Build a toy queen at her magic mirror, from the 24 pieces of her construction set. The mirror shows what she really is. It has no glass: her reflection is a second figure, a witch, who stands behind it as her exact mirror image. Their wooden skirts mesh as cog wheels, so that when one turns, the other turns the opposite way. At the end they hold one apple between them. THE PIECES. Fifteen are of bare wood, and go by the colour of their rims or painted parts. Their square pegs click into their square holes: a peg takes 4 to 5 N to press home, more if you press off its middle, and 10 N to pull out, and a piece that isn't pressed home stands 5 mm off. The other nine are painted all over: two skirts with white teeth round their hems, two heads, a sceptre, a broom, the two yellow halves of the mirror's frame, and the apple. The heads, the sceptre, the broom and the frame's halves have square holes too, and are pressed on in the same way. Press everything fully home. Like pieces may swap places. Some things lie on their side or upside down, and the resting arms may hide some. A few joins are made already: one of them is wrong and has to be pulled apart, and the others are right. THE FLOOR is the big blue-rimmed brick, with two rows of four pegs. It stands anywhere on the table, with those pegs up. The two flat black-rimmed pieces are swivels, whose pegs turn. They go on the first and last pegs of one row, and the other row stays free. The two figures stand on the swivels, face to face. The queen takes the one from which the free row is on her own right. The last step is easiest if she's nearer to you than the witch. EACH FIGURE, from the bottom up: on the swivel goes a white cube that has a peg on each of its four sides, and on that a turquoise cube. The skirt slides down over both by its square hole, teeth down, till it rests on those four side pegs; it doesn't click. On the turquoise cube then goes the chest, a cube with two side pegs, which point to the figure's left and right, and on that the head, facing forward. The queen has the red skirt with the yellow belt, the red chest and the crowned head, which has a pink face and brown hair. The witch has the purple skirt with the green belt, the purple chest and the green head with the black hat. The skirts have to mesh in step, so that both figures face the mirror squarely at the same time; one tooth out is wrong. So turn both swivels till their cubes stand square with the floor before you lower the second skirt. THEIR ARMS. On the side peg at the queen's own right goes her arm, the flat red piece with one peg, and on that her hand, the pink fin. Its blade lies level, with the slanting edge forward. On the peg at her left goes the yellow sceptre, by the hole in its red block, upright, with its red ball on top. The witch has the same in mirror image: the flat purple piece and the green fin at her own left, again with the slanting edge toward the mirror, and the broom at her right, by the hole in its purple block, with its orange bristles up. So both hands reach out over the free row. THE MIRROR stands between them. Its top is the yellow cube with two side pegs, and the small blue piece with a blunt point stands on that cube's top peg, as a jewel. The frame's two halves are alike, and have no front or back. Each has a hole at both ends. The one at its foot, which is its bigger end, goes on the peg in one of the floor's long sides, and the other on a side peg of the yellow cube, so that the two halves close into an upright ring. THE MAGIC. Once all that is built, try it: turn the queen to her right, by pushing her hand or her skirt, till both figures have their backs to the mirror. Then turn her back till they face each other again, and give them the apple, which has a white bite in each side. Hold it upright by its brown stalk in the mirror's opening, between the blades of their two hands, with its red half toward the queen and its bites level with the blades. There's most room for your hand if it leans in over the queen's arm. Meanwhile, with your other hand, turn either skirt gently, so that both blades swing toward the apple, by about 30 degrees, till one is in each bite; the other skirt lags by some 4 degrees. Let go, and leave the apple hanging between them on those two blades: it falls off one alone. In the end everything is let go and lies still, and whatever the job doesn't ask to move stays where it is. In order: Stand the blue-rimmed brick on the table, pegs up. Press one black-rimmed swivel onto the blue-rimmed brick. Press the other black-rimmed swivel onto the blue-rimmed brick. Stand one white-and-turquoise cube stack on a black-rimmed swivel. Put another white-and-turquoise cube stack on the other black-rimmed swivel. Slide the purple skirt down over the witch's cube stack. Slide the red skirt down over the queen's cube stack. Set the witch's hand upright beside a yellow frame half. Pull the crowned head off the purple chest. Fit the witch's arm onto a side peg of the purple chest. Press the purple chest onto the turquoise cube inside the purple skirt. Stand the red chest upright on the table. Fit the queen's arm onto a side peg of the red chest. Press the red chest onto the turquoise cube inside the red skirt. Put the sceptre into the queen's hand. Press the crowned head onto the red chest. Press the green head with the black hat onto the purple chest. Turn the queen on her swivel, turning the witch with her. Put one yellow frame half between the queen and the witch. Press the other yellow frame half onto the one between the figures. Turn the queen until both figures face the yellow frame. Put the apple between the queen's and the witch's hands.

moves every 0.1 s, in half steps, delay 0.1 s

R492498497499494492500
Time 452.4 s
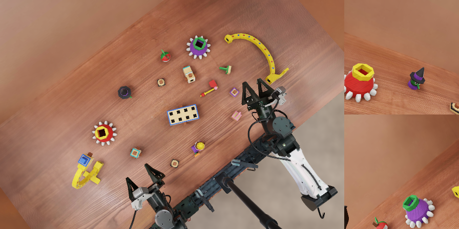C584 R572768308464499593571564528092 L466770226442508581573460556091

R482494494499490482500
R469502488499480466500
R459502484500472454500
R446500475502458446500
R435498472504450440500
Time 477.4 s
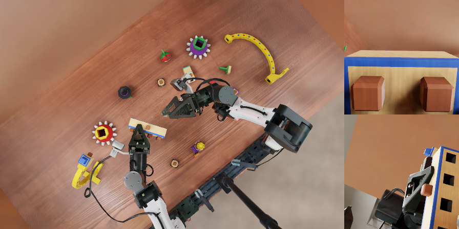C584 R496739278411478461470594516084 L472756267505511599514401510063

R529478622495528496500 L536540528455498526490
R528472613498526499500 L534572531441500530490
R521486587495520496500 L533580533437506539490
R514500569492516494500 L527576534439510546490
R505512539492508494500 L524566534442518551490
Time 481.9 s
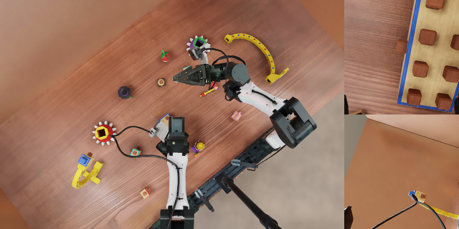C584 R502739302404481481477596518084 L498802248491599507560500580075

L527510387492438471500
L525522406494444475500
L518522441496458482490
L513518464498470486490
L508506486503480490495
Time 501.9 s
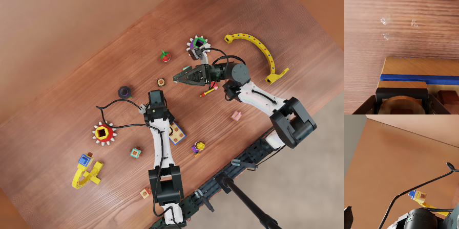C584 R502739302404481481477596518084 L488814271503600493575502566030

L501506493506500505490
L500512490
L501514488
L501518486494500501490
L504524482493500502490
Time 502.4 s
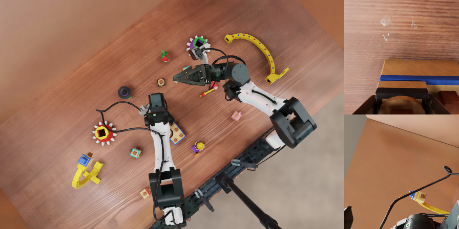C584 R502739302404481481477596518084 L488814271502600498575500566030

L504526482492502501490
L503530480488500503490
L504536475485502503490
L505538474483502502490
L504542472483500499490
L505546471481500498490
L505550468481502498490
L500500500500500500490
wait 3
L502508494496502502490
L502512491493502502490
L503516487492502501490
L503520487493502499490
L503522487493502499490
L504526482493502502490
L504530475492502504490
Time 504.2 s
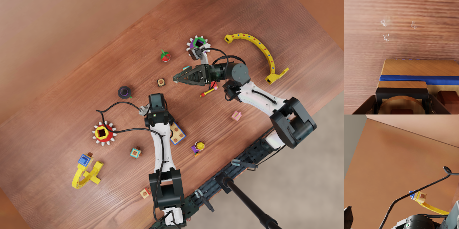C584 R502739302404481481477596518084 L488814271502600499575500566031

L505532474491502505490
L506536472484502505490
L506540469477502507490
L505540474475502503490
L504542472474502498490
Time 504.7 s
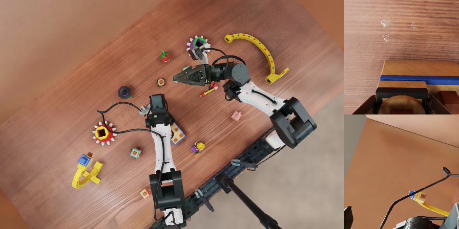C584 R502739302404481481477596518084 L488814271500600498575501566031

L505544471479502494490
L505546468486502492490
L507548465488502496490
L509550462490504500490
L509550462483502502490
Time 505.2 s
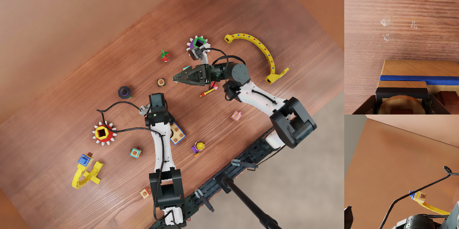C584 R502739302404481481477596518084 L488814271501600500575500566031

L500500500500500500490
hold
L501502498
L501502496
R496508499494506495500 L501502498500500500514
R491514498489512491500 L501502498500500500509
R484540505484526478500 L499468512506500502507
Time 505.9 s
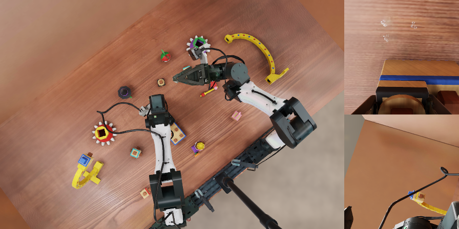C584 R502742304402484484482598512084 L488814270500600499575500566040

R478558506485536471500 L497432530516500502500
R471562511495542461500 L491414531519498502500
R466556524504544452500 L485400532522498502500
R465572531513540441500 L474388520528494504500
R462572536522534436500 L464382507529490505500
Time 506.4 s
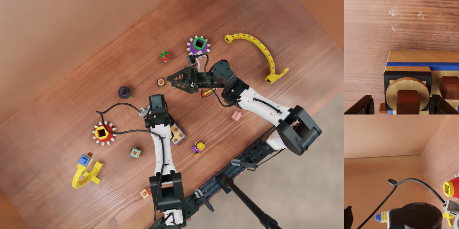C584 R495763305403524504523597492084 L488809269500600499575501567039

R466576534530526429481 L450386496531486506500
R469588534530518422481 L444398487529484505500
R471586534533508419491 L450418486526484505500
R471578534537500420500 L457428490524486506500
R473572532539490421500 L473442499519492505500
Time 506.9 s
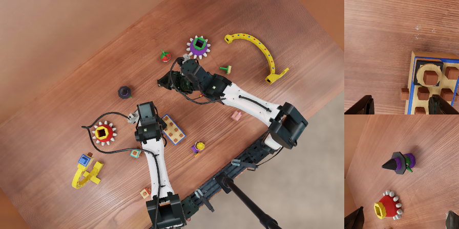C584 R490783308433573514573568494066 L479796265498599510567494574039

R474574530537482420500 L484452508518496504500
R477574530536476421500 L490470510512498501500
R478572528533472425500 L491484511507498501500
R483566525531472438500 L491482511509498502500
R484560523526474450500 L491480511509498502500
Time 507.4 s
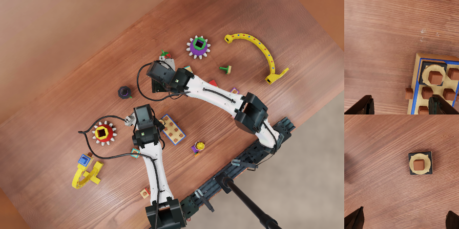C584 R487800310479596518597519513066 L477795265497599512567493574039

R492544519521480466500 L493480509507498501500
R492534517516486479500 L493480509507498501500
R497516510511490489500 L491480511509498502500
R498508503508492493500 L491478511509498502500
R505510496503494492500 L493480509507498501500
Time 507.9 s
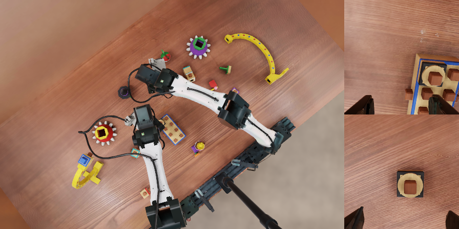C584 R486806313491597524598504521066 L477795265497599512567493574039

R512518491501494488500 L493480509506498502500
R510518490500496490500 L493478509509498502500
R507518491502496491500 L491478511509498502500
R506516492502496494500 L493478509507498501500
R507518491501496493500 L491478511509498502500
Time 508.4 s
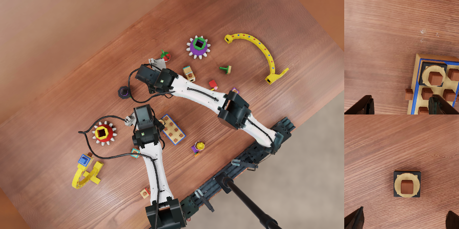C584 R487806313492597525598503521066 L477795265497599512567493574039

R507518491501496493500 L491478511509498502500
R507518491501496493500 L491478511509498502500
R507518491501496493500 L491478511509498502500
R507518491501496493500 L491478511509498502500
R507518491501496493500 L491478511509498502500
R507516491501496493500 L491478511509498502500
R505512494501496496500 L493478509506500502500
R502510497 L495480509506500502500
R501508498 L495480509506500502500
L495480509506500502500
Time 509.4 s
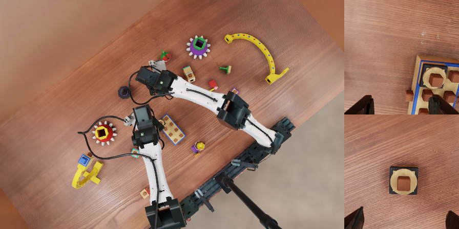C584 R488808312494597524597500523066 L477795265497599513566493575039

L497480510506500502500
L497480510506500502500
L495480509506500502500
L495480509506500502500
L497480510506500502500
L497480510506500502500
L495480509506500502500
L495480509506500502500
L497480510506500502500
L495480509506500502500
L495480509506500502500
R504522505500502497500 L495480509506500502500
R505542509 L497480510506500502500
R506562515 L497480510506500502500
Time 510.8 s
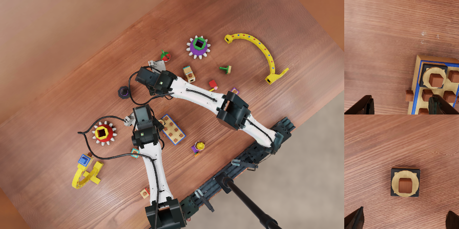C584 R487810313493597525597500523066 L477795265497599513566493575039

R506570518 L495480509506500502500
R505560519 L495480509506500502500
R504548518 L495480509506500502500
R505524516 L497480510506500502500
R506508515 L497480510506500502500
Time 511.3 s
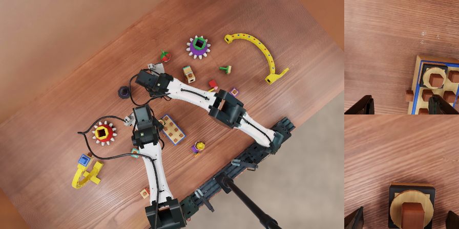C584 R486821313494597525597499525066 L477795265497599513566492575039

R505504516 L498482509506500502500
R504500518499504502500 L498482509
R502500517 L497482508
R502500517 L498482509
R504500518 L498482509
R502500517 L497482508
R502500517 L497482508
R502500517 L498482509
R504500518 L498482509
R504500518 L497482508
R502500517 L498482509
R500500513 L498482509
R500500513 L497482508
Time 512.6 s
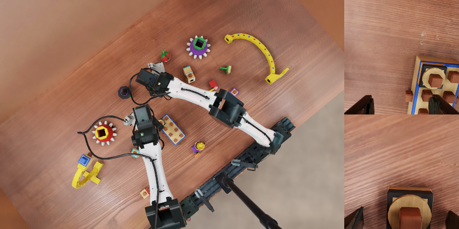C584 R487821314494597525597499524065 L477795265497599513566492575039

R500500513 L498482509
R500500513 L498482509
R500500513 L497482508
R500500513 L497482508
R500500510 L497482508
R499500504 L498482509
R499498502 L498482509
R500500500 L498484506
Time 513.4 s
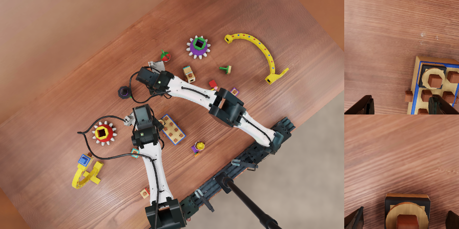C584 R486821315494597525597500523065 L477794265497599513566492575039

L498484506
L498486506
L498486506
L498486506
L499486504
L499486504
R500498500500500500460 L499486504
R500500500500500500460 L499488504
R502500501500500500460 L499488504
R502498501500500500470 L499490504
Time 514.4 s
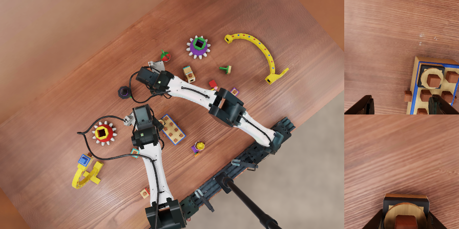C584 R486822315494597525597500523030 L477794265497599514566492575039

R502498501500500500471 L499490504
R502500501500500500471 L499492504
L499492504
L499492504
L499492504
L499492504
L499492504
L500494503
hold
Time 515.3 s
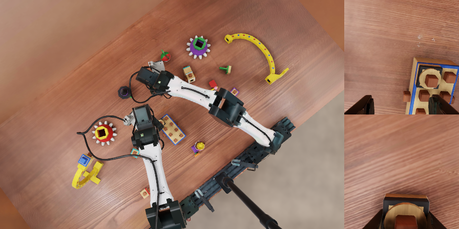C584 R486822315494597525597500523030 L476793266496599515566491575039

hold
hold
R484444505505500509490 L484486498503496500500
R464390510510498520490 L470474497504492501500
R478384486508494516490 L446460491508484503500
R494388459506490512490 L431452487510480503500
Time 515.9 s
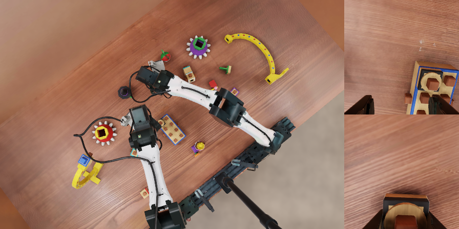C584 R486818316493597525597501523030 L472789266495598518563489577039

R510384419503482510490 L428458479508478503500
R516386385501476508490 L427466474506478502500
R517390354501468508490 L441478475502482501500
R523394340498464509490 L453484479502486501500
R531412334498464509490 L476492489500492500500
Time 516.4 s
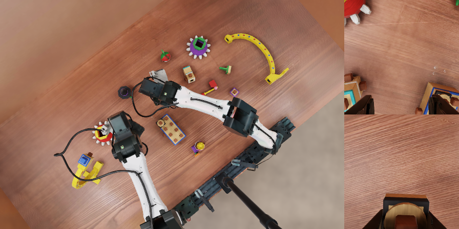C584 R491803296490597524593501537030 L457782262490597522551486585039

R535430335497464508490 L491496493
R536454330497464508490 L502516491494500498500
R534472329495464509490 L507534485489500494500
R532488348495470509490 L508534486489500494500
R533496366495476509490 L508534486489500494500
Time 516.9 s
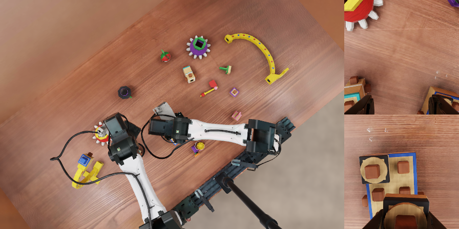C584 R499800264485597519580500561030 L456781261489597522549486586039

R527508407497488508490 L505534486489500494500
R523516434499494504490 L505534486489500494500
R517522465500502503490 L507532488489500494500
R514528483502504501490 L505532486489500494500
R509516489 L505532486489500494500
